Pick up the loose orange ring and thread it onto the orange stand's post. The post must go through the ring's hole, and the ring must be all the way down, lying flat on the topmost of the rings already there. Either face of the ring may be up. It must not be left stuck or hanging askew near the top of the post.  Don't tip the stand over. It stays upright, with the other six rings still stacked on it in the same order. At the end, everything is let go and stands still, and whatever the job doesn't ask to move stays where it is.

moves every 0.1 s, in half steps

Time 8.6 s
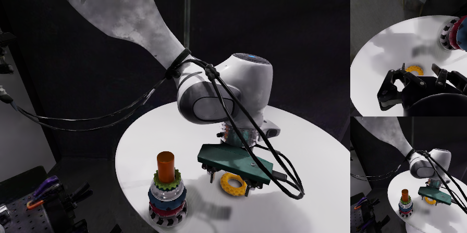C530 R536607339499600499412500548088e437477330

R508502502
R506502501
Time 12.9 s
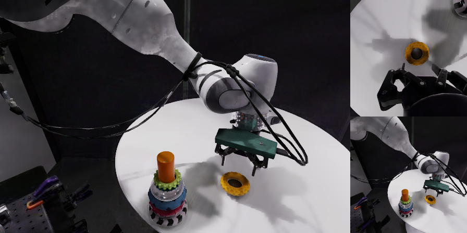C530 R548613360498600498412499548088e446492338

R504540499
R507532503
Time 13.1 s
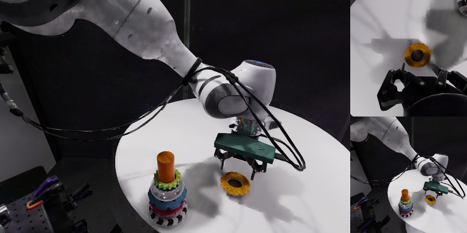C530 R548616359498600498412499548088e446494339

R508526505505500497500
R507516507505500497500
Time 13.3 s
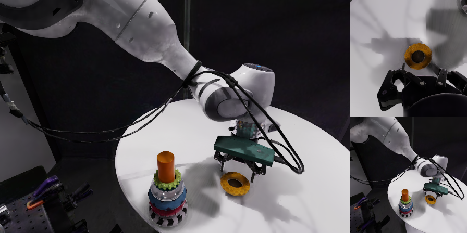C530 R548618359498600497412500548088e447495339

R505514504507500496500
R503512501507500496500
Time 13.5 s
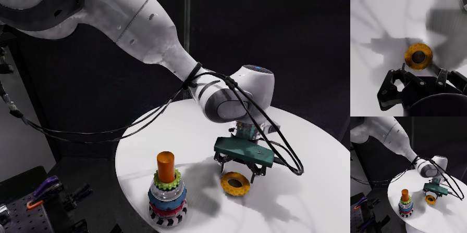C530 R548619359498600497412500548088e447495339

R501514497507500496500
R498512497506500498500
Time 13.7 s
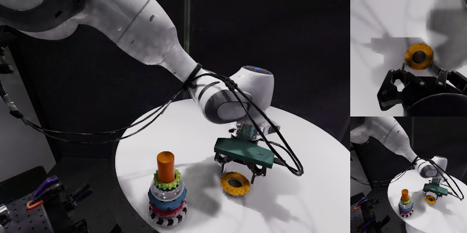C530 R548619359499600497412501548088e447495339

R496510498506500498500
R497506499506500498500
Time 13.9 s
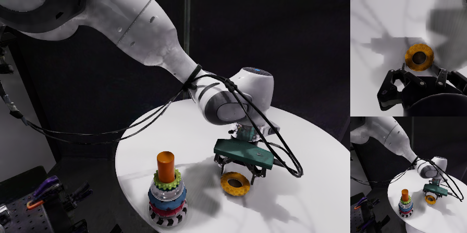C530 R548620359499600497412500548088e447496339

R498504501508500497500
R498504501508500497500
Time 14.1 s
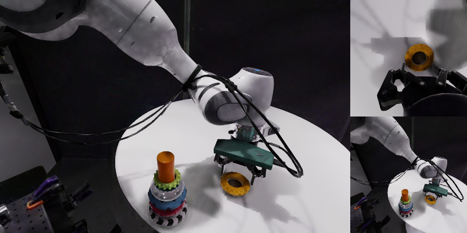C530 R548620358499600497412501548088e447496339

R498504501508500497500
R497504502506500498500
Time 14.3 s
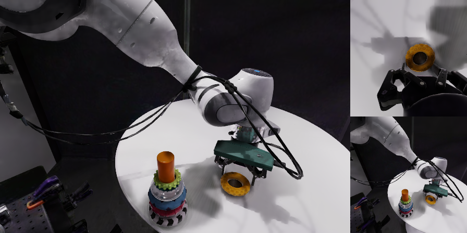C530 R549621358500600497412501548088e448496339

R493500504507500500500
R494496506
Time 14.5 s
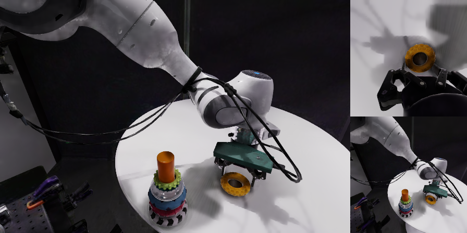C530 R549621358500600499413501549088e448496338

R494494506
R495492503
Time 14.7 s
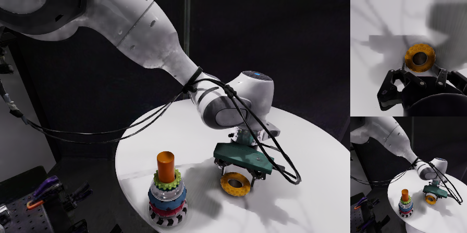C530 R549622359500600500412500548088e448496338

R496490501
R496492501
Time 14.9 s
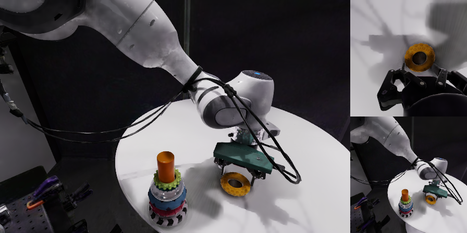C530 R548621359500600500412500548088e448495338

R496494501
R497498499
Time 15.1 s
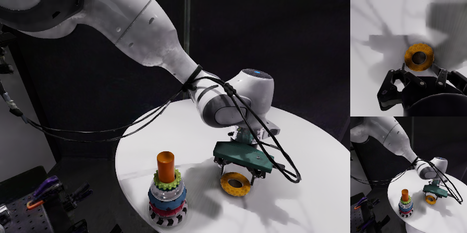C530 R548620359500600500412500548088e448495338

hold
hold
